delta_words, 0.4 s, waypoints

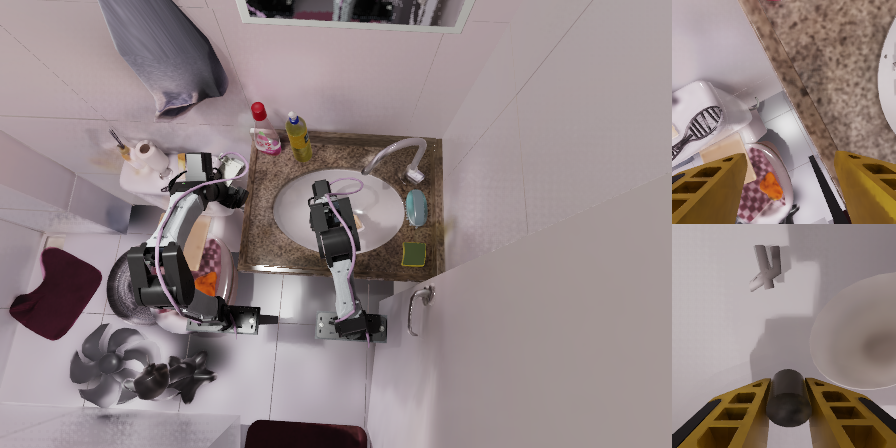R -44 1216 318, -10 99 0, 99 10 -6, 24. L -312 1019 386, 19 90 39, 88 2 -48, 65. Camera 1248, 0 97 26, 100 0 0

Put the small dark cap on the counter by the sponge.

R right 2 up 41 near 1 tipaway 0 close 24 L right 98 up 51 near 71 tipnear 2 cw 16 open 6
